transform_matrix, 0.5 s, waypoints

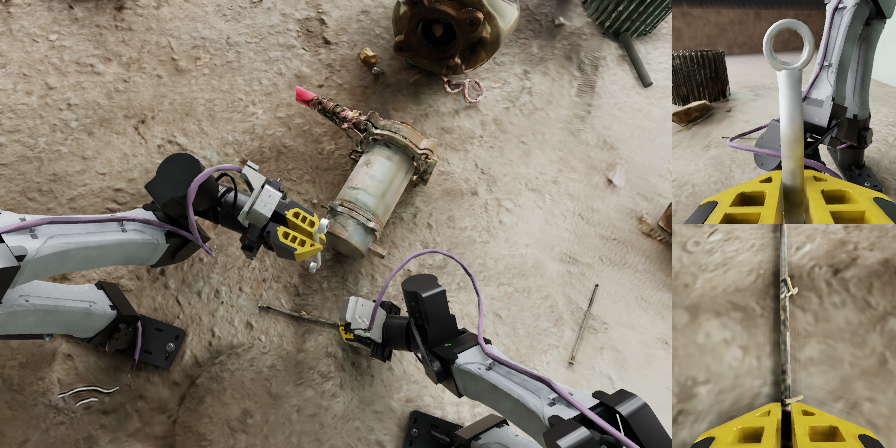R 131 -62 13, -6 77 -63, 100 8 0, 5. L 185 28 248, -9 -99 10, -100 9 -1, 9. Camera 0 -13 747, 40 4 -91, 30 -95 9
right matrix: -0.045 0.997 -0.061 0.131 0.630 0.076 0.773 -0.062 0.775 -0.004 -0.632 0.013; gripper: 0.005
left matrix: -0.003 -0.996 -0.091 0.185 0.098 0.090 -0.991 0.028 0.995 -0.012 0.097 0.248; gripper: 0.009

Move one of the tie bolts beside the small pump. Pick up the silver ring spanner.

right matrix: -0.044 0.997 -0.062 0.131 0.631 0.076 0.772 -0.062 0.774 -0.006 -0.633 0.013; gripper: 0.020
left matrix: 0.005 -0.997 -0.079 0.185 0.096 0.079 -0.992 0.028 0.995 -0.002 0.097 0.247; gripper: 0.000
